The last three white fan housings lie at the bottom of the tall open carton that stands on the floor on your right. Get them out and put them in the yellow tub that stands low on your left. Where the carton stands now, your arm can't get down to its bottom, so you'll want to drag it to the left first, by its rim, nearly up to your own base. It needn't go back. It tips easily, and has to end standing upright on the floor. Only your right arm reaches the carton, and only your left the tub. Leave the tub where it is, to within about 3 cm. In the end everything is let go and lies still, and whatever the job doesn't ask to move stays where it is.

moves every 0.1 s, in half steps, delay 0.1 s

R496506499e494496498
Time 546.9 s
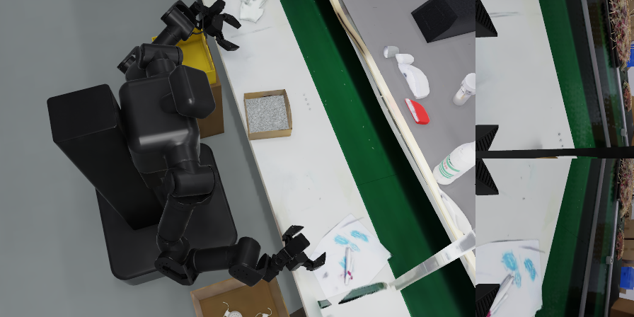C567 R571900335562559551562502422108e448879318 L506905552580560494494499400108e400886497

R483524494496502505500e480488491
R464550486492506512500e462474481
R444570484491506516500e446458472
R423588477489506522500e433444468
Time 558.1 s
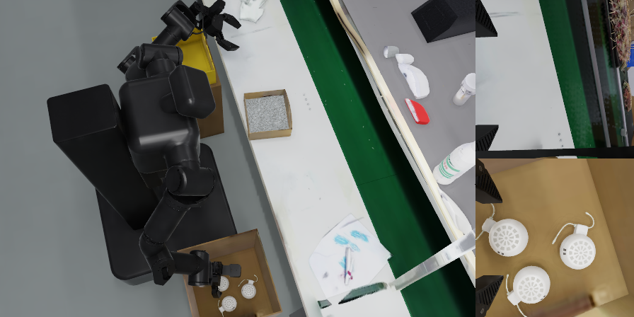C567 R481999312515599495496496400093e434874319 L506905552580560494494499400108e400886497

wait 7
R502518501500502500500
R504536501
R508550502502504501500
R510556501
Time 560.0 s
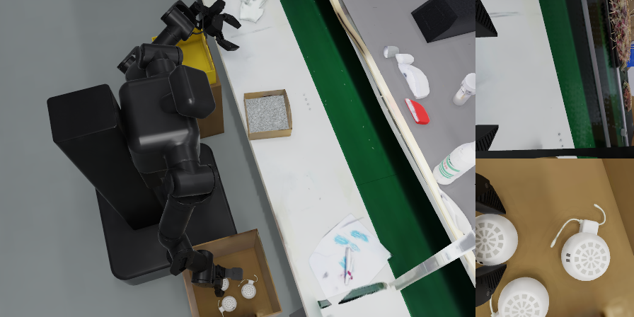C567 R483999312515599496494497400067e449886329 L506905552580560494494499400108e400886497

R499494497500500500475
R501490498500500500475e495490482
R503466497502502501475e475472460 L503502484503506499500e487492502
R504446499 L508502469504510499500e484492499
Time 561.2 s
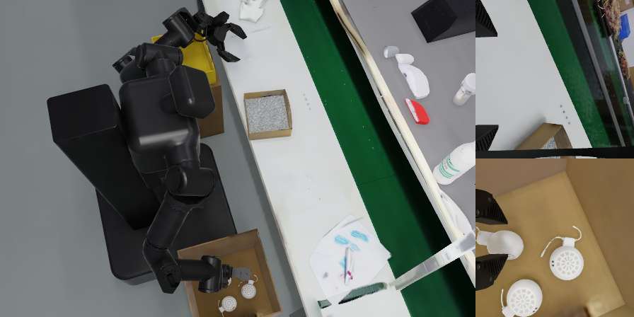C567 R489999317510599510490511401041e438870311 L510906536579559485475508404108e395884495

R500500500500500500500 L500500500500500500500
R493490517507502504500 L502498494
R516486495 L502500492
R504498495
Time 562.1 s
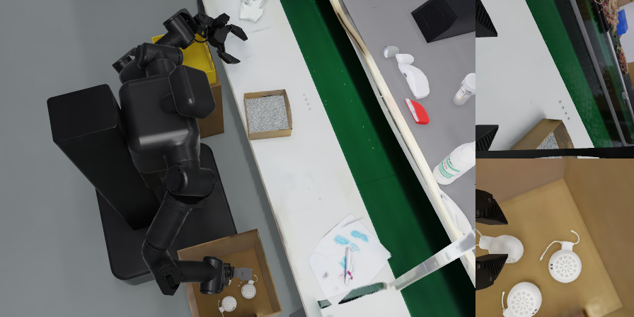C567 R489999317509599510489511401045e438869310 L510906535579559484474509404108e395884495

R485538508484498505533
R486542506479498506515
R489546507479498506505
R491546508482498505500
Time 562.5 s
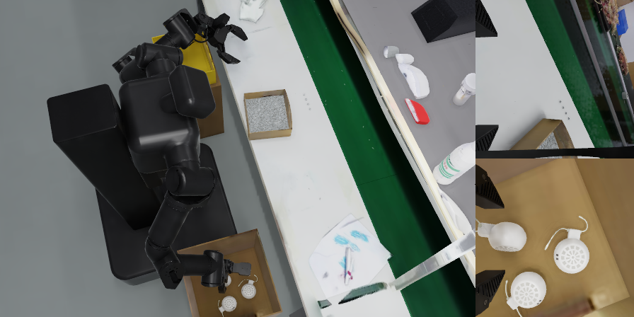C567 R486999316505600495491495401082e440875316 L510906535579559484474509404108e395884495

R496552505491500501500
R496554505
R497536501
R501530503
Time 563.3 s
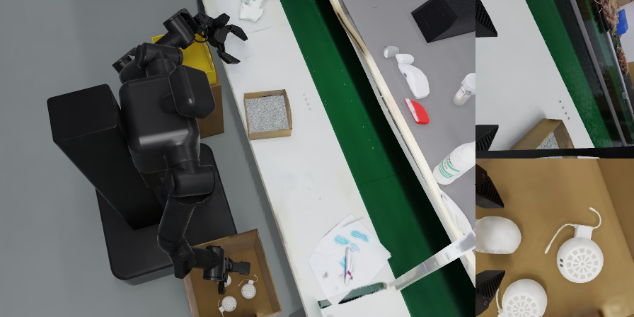C567 R485999315504599489491489401083e449884326 L510906535579559484474509404108e395884495

R501514503
R501512503
R501512504
R501512504
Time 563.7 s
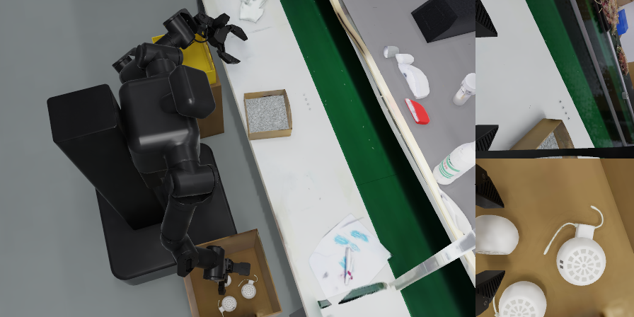C567 R485999315504599489491489401083e451886328 L510906535579559484474509404108e395884495

R501506504500498500460
R501502504500498500460
R501500504500500500460
R501498503500500500469
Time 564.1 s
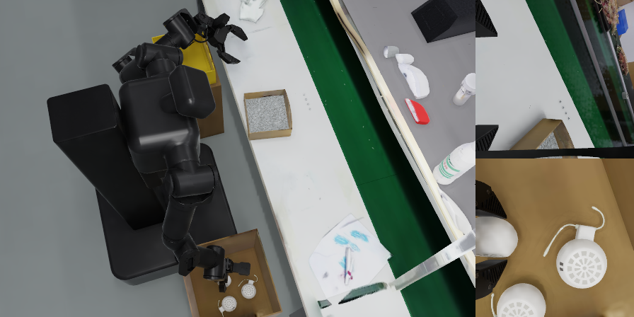C567 R485999315504599489491489401053e453886328 L510906535579559484474509404108e395884495

R499496502500500500475
R497494501500500500475
R498496499500500500475
R501498496
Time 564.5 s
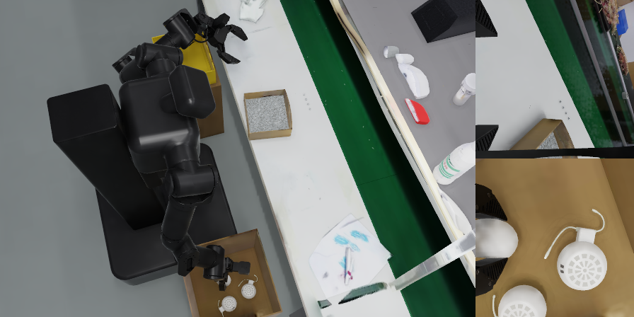C567 R485999316504599489492489401050e452886328 L510906535579559484474509404108e395884495

R501498496
hold
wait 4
R504472499 L501498485503506499486
R506446500503500499490 L501496471507514498486
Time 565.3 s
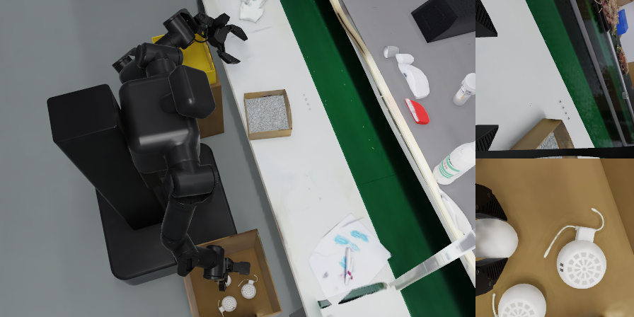C567 R485999316504599489491489401050e450885327 L510906535579559484473509404107e395884495

R511432497506498496490 L501496465509516497488
R509430499505498497490 L501496465509516497494
R511428499505498497490 L499498464508516496500
R511450499 L500498475505512497500
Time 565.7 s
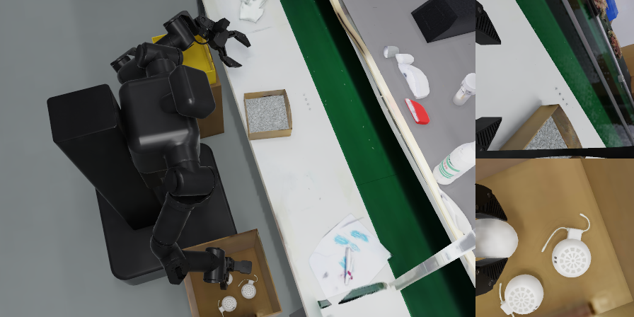C567 R488999316506600493492493401050e442878318 L511905528578558478463516409094e393883495

R509452497504500495490 L500498475504512499500
R513440504506500494490 L500496468509514499500
R515430501506498496490 L499496464509516497500
R511450499505498497490 L500498473505512497500
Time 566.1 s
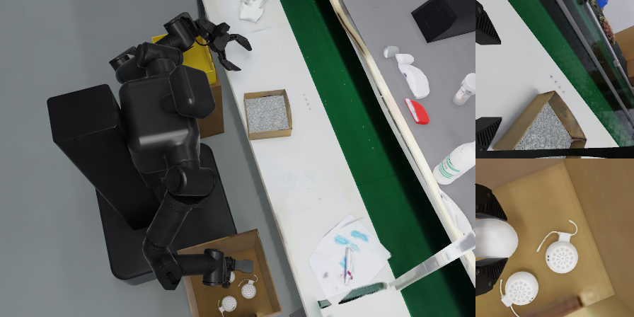C567 R490999317509600497492497400050e437871313 L511904522577558474454522414094e392882495

R513450500506498496490 L500498475505512497500
R513438506509498497490 L500496468508514496500
R517430506510496495490 L499496464510516495500
R514450502506498496490 L498498474508512496500e489490507
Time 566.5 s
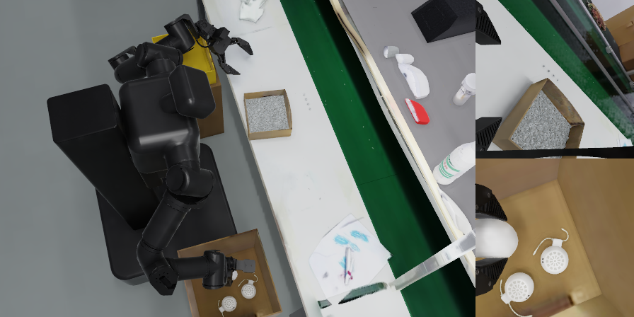C567 R493993318512599502493503400050e433863307 L511903516576557469447528420094e390881495

R509450505506498496490 L498498474505512497500e491490510
R513438511508496494490 L500496468508514496500
R518432508510496495490 L500496462508516496500
R513452506508498496490 L498498474505512497500
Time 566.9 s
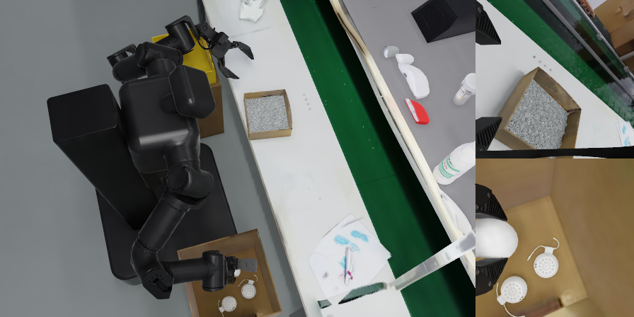C567 R496981320515598509495509401050e431856304 L511902510574557465440534427094e389879497

R513452506508496496490 L500498475506512496500
R513440517512494495490 L500498468508516496500
R518430514511494493490e484464491 L499498464508516496500
R510452509508496496490e486478498 L498498474506512496500
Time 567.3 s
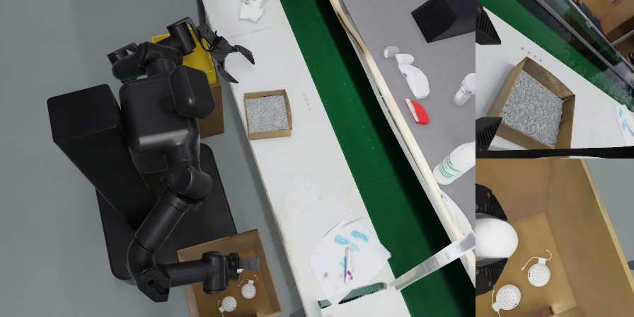C567 R500969323518597517499517401050e429849301 L512901503572557460434539436094e389879498

R510454516508496496490 L498498474506512496500
R513442525512494495490 L499498470508514496500
R517434526514494494490 L499496464508516496500
R510454514508496494490 L498498472505512497500
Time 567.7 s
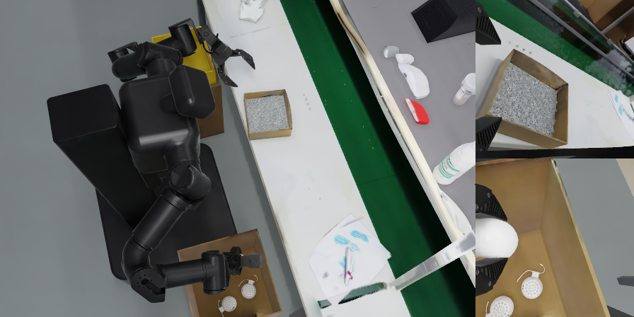C567 R502958327520595525503525403050e426843299 L511900497570557456430544445094e389878499

R510456520508494494490 L498498472506512496500
R510448535514492494490 L498498468506516494500
R515440538515492492490 L497496463506518494500
R509460524509496497490 L500498475505512497500
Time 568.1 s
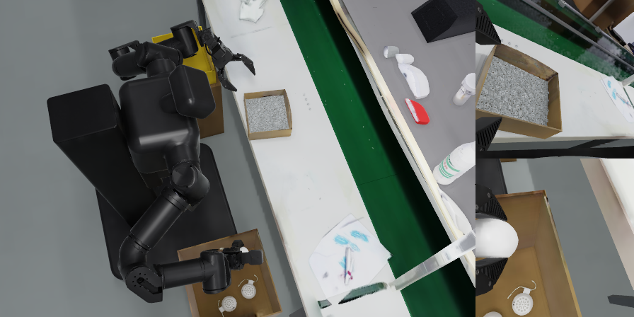C567 R505947333523591535509533406050e425838298 L511899491567556452426549454094e389878501

R509462530512494495490 L500498475505512497500
R511456544515492492490 L498498466506514496500
R513450550515492492490 L498498461508516494500
R508466534510494495490 L498496474506512496500
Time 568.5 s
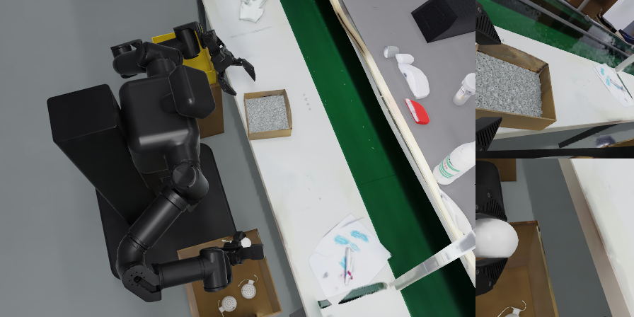C567 R507938341524586544515542410050e424835298 L511899485563557448423553464094e390877503

R507472536510494495490 L498496474504512495500
R509466551514494494490 L497496465506516494500
R510460560517492493490 L498496461509518492500
R511466563518492491490 L496494459509520492500
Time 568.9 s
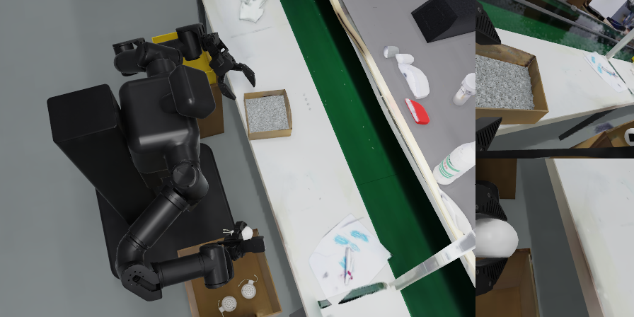C567 R508931351525581553522549416050e424835298 L510899478560557444422558475094e392877505

R512470567518494491490 L496496459506520494500
R507474570517494493490 L496496461506518494500
R506476571517492493490 L493496462509518492500
R508478574517492493490 L491494461509518492500
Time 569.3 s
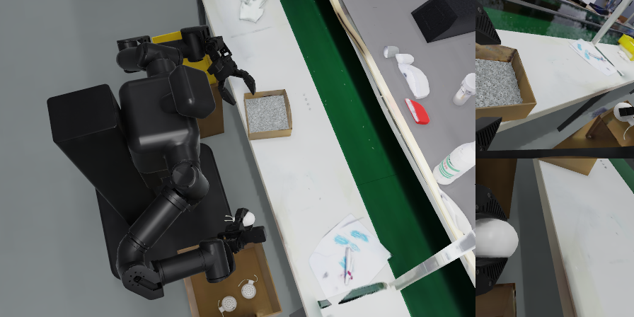C567 R510925364526572564529557423050e424837299 L509898470555558439423562490094e394877509

R507478576517494493490 L491494461507518492500
R505480575517494493490 L491496463507518492500
R503482577517494493490 L491494463509518492500
R503482577517494493490 L491492463509518492500
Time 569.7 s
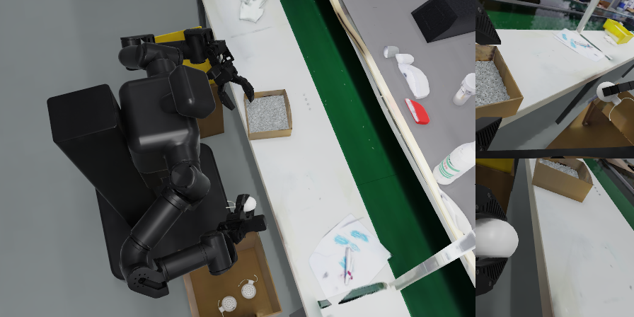C567 R512921380527562573536564432050e426843300 L507897462549559436426567505094e397876512

R500482578517494493490 L489494463507518492500
R500482578515494492490 L488494465507518492500
R498482577515496492490 L488494465507518492500
R499482575515496492490 L488494465509518490500
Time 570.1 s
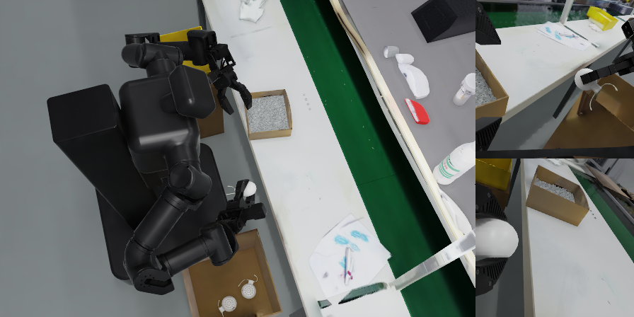C567 R512919393527554580541568440050e427849302 L505896456545560434431570517094e400876514

R494480576515496492490 L486494464509518490500
R496478577516496490490 L486494464507518492500
R492478575516496490490 L487496462507518492500
R491476575513498492490 L488498460508518490500
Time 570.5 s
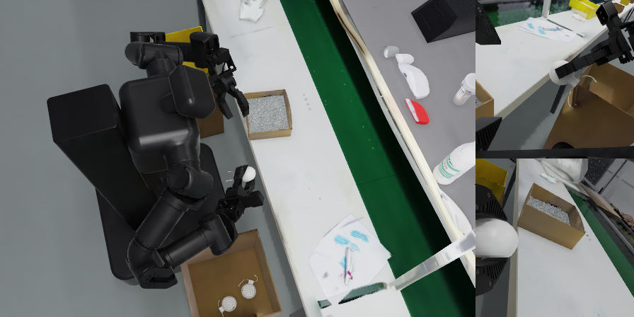C567 R511915408528545585548570447050e428856305 L502895448540562432438573530094e404876517

R490478570513498494490 L489498463507518492500
R493482548510498495490 L493498477504512495500
R495484536508498494490 L497502478504508495500
R493486535506500494490 L499506477503506497500
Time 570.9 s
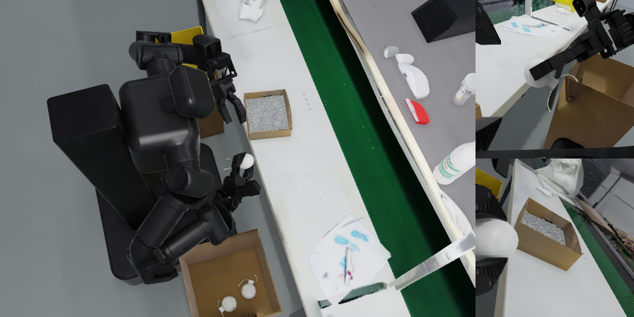C567 R509912419528538588552571453050e427861309 L501896442536563431446574539094e408877518

R491484535506500496490 L500504475501506498500
R493486529505500497490 L500504481501506498500
R497488522505500497490 L501504485501504498500
R498490520505500497490 L500504487501504498500
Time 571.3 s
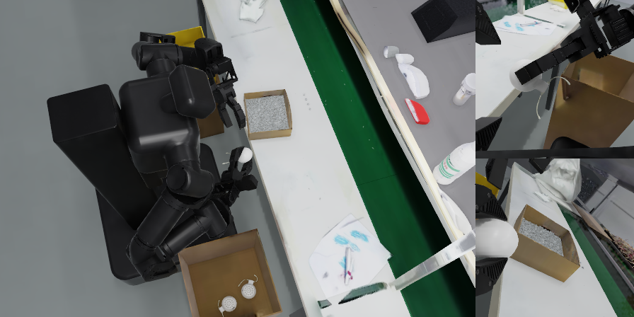C567 R508910424529535589554571455050e426863312 L501897438535563431449575543094e411879517

R497492516 L499502489
R498492514503498497490 L501502492501502498500
R498492514 L501504492
R498494514 L501502492
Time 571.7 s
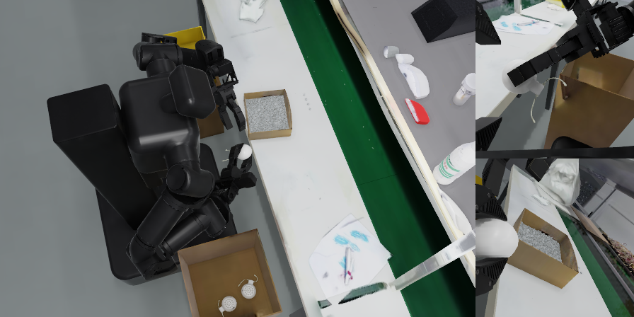C567 R508909427529533590556570456050e426864313 L501897436534564431450575544094e412880517

R498494512 L501500492501502498500
R499492510503500499490 L500500494
R499494508 L499500496
R499496504
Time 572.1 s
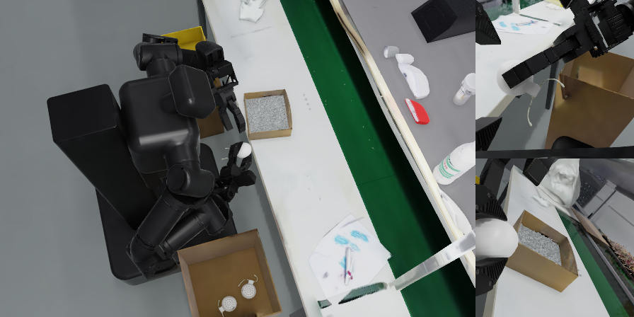C567 R507908428529532590556570456050e426864313 L501898435534564431451575545094e413880516

hold
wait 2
L506510483
L512520468
L515526459
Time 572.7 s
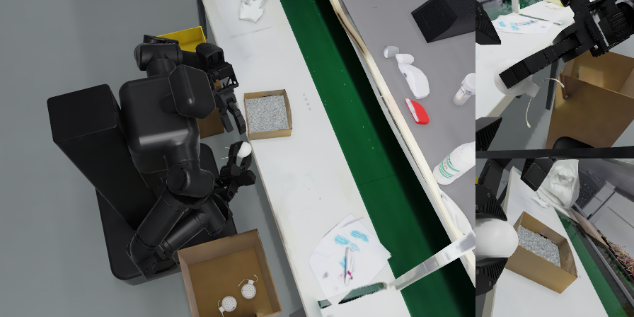C567 R507908429529532590557570457050e426864313 L501899433534564431452575545094e414882515

L515528461
L510518470
L509516478
L511516480
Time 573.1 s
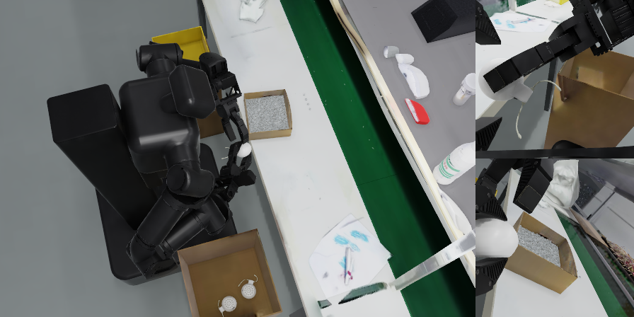C567 R507908429529531590556570457050e426864313 L504904426534564431452575545094e417886510

L508514482
L507512485
L506510489
L503506490
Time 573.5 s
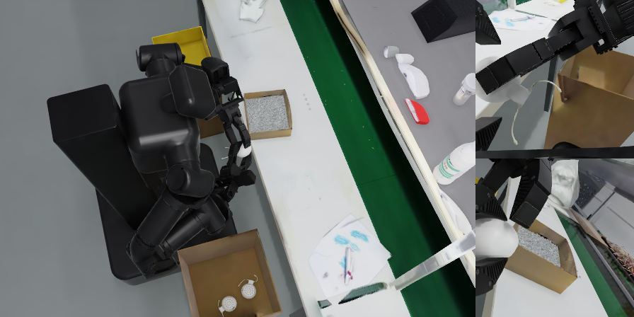C567 R507908429529531590556570457050e426864313 L506907423534564431451575545094e418887507

L502504492500500500460
L504506493500500500460
L504506493500500500460
L504506493500500500472
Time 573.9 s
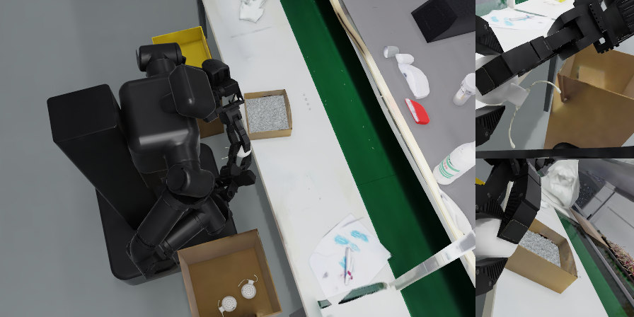C567 R507908429530532590556570457050e426864313 L506908422534564431452575545067e419888506

R499496502 L504506493499500502475
R499496504 L502504494497500501475
R496494505 L501502498497500501475
R496492507
